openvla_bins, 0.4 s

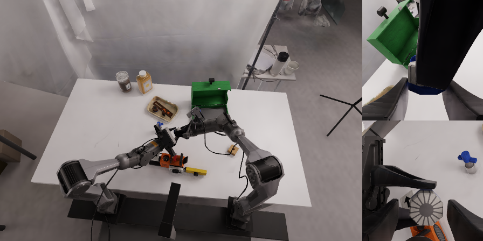R -3 50 949, -83 18 53, 46 -32 83, 53. L -27 60 967, 63 -40 67, 50 87 5, 34. Camera 1059, 1 -51 -86

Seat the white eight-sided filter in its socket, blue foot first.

128 128 128 128 129 128 0 128 128 128 128 128 128 0
